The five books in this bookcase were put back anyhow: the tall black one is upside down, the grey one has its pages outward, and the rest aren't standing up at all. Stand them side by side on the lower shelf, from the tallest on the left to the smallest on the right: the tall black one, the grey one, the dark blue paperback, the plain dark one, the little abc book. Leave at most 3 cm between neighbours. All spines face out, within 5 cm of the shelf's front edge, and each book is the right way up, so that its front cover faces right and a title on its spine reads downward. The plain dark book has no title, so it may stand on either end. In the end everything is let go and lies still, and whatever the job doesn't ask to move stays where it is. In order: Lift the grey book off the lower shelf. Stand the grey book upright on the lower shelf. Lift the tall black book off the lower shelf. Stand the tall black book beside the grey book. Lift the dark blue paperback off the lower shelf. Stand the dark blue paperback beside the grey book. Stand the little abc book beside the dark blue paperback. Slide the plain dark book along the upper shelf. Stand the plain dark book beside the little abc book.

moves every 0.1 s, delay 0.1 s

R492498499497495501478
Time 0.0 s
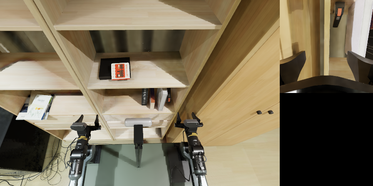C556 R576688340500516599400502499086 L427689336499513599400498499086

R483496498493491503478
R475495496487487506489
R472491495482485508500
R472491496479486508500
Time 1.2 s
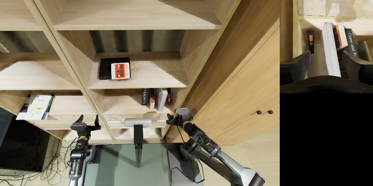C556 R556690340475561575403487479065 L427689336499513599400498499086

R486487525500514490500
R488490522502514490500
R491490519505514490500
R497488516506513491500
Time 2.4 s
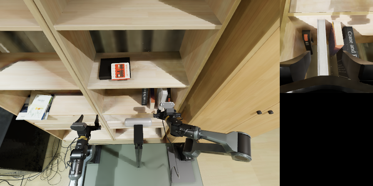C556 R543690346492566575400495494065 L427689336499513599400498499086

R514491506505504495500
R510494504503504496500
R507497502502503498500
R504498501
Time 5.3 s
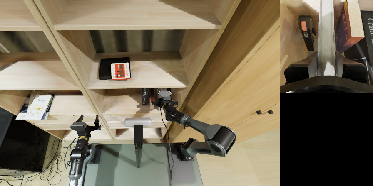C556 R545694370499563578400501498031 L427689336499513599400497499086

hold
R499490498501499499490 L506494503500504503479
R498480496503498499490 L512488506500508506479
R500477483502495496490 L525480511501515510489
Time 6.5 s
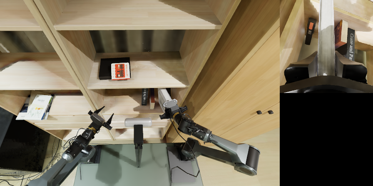C556 R550682345486566574407517466031 L457685343547516587424457549065

R500500479499480489490 L548487494505534510500
R496499478499477488490 L554489490505540513500
R486497481500474489490 L544488489504538511500
R479494484501472490490 L533488492504532510500
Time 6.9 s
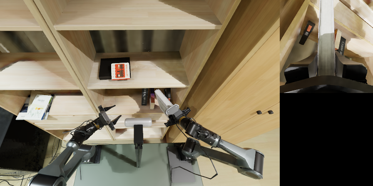C556 R552682337479570568419526448031 L473683341574521563456444570065

R471489489503471491490 L521488496503525507500
R466488492505471492490 L514489499503519505500
R464487495506472494490 L507489503502512502500
R461486498507473495490 L504489505502507500500
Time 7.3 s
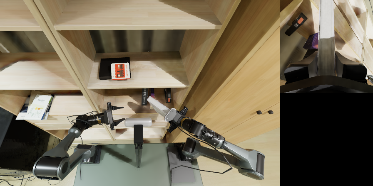C556 R548680331468573561440534428031 L481682336589529535490439578065

R457485500508472495490 L502489508
R456484503509473495490 L500489511501497497500
R455482507511473495490 L499489513501494497500
R453481509512472496490 L499489513501494496500
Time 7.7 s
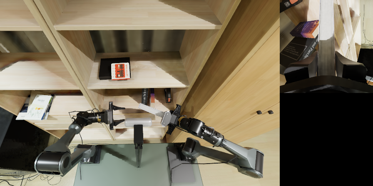C556 R540677330459573555466544417031 L482682335591532526499438579065

R454481510513473496490 L499489513500493496500
R456480511513475497490 L499489513500493496500
R460482511511479499490 L499490512500493496500
R464483511510483501490 L499492510500495497500
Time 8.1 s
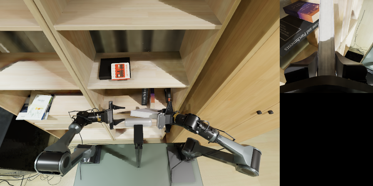C556 R531674331452572550496555417031 L482682336591531528497438579065

R469485510508487503490 L499494506501497498500
R473486509506490504490 L500497502
R477488508504494506490 L500499501
R480489507503497507490
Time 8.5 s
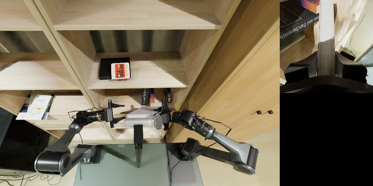C556 R526673332450572547511560421031 L482680338590529532492438578065

R481490506502499508490
R482490506502499508490
R482490506501500508490
R482490506502499508490
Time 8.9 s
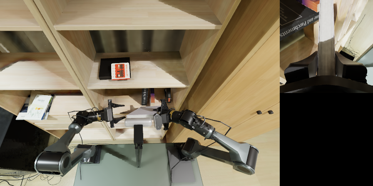C556 R526672332449572547512560421031 L482680338590529532492438578065

R484491505501499507490
R488491503501499506490
R493493502501500504490
R497496502
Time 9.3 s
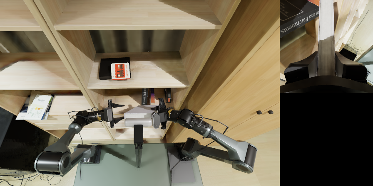C556 R522671334445569547510561421031 L482680338590529532492438578065

R499498501
hold
hold
hold
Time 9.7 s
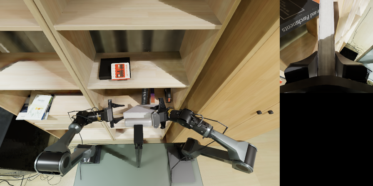C556 R521670334444568547509561422031 L482680338590529532492438578065

L505500499
L511500499
L519499500
L525498503
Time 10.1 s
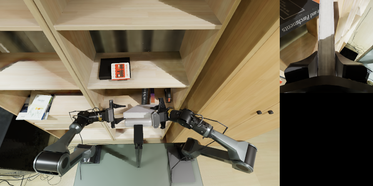C556 R521670334444568547509562422031 L484680337591529530494438578065

L526498505
L526499507
L520500508499498500500
L516501508
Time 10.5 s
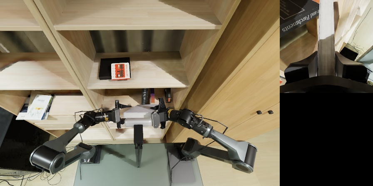C556 R521670334444568548509562422031 L493680337591529530493438578065

L509500506
L504499504
L501498503
L501497502
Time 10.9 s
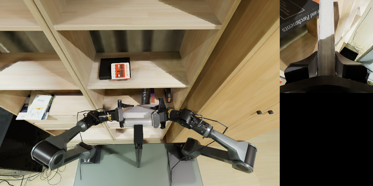C556 R521670334444568548509562422031 L495681339590529532492439579065

L501497501501500500460
L501497501501500500460
L501498501500500500466
L501498500500500500486
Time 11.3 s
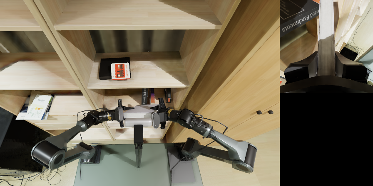C556 R521670334444568547509562422031 L496680339590529532492439579031

L501499500500500500488
L501499500500500500488
L500499499500501500488
hold
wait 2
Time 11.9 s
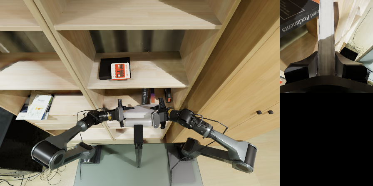C556 R521670334444568548508562422031 L496680339590529532492439579030

hold
R501502499500500500527
R502505498499500499527
R504507497498500498519
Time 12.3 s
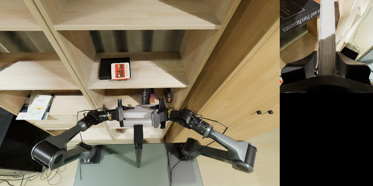C556 R521670334444568548508562422046 L496681339590530532493438579030

R505509496497500497500
R511507493497500497500
R517503491497500497500
R524500488496500496500
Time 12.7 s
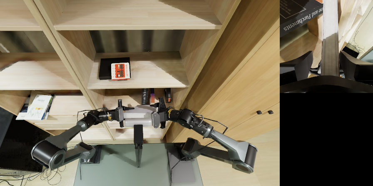C556 R522669334444567548508563422056 L496681339590530531493438579030

R527498485495500496500
R532494483496498495500
R535491482496497494500
R532498494504491484500
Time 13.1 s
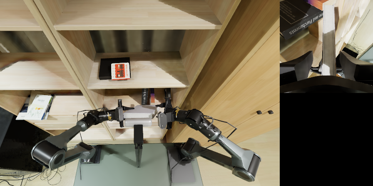C556 R530665332445568548508562422056 L496681339590530531493438579030

R526506505510485474500
R520512517515482467500
R518515525517481464500
R516518528515483464500 L499500498497497499490
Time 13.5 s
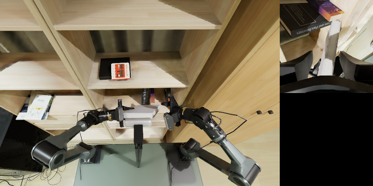C556 R538662335453571553534570437056 L496680339590530531493439579030

R514517526514484466500 L497499496495494499490
R511513522512487472500 L493502491490489498490
R510510519510489476500 L489505488486485498490
R508510514506492481500 L483510487482480498490
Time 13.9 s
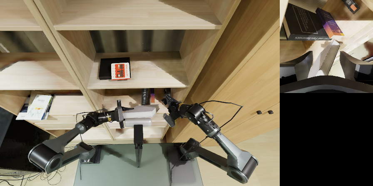C556 R542665343467573560564564458056 L495679337589529536486443581030

R508510510504494484500 L478512487479477497490
R506509505501496489500 L475516493480476498490
R505509502499498492500 L474518499481476499490
R504509500498499494500 L473520506483476501490
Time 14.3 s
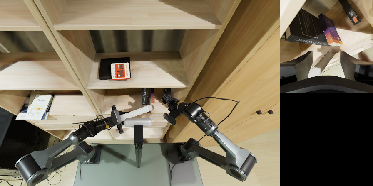C556 R543665347471572563574559466056 L489681332581533549464463585030

R504509499498500495500 L472521511484475503490
R505509499498500495500 L473519515486476504490
R505509499498500495500 L474517518488477505490
R505509499497500496500 L477510522491477505490
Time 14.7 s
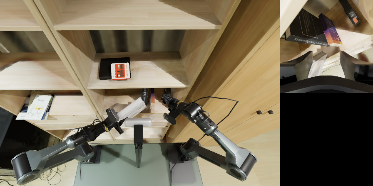C556 R543665347472572563575558467056 L482687334567543561440482578030

R504508498497500497500 L480504525493476505490
R504507498498501497500 L484498529495476504490
R503505498 L486494533498477505490
R502504499 L488490537499475505490
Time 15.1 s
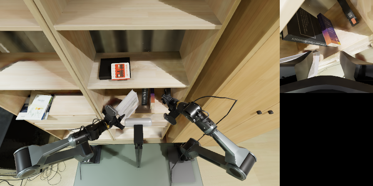C556 R543666347474573563576555467056 L476690340550553569421496561030

R501502499 L488487540500473505490
L488486542501470504490
L487485543502469504490
L487486540503470504490
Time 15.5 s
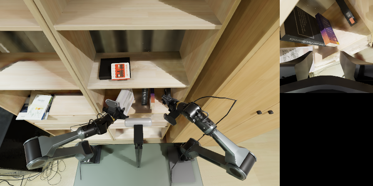C556 R544667347475574562576555466056 L475688350529559575406504534030

L486485538504472505490
L486486532506476506490
L484486528507480507490
L483486523508485508490
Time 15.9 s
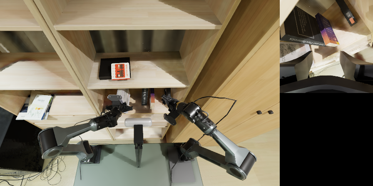C556 R544667347475574562576555466056 L476689358510564576401510505030

L483485520509489509490
L483484517510493510490
L482483514510495511490
L482482513510497511490
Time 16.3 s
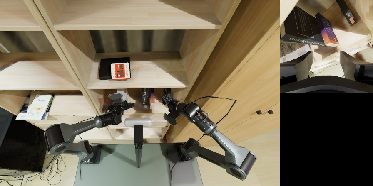C556 R544667347475574562577555466056 L476690360504566575401512495030

L483481513511498512490
L483481513511499512490
L483482513511499512490
L485482512510499511490
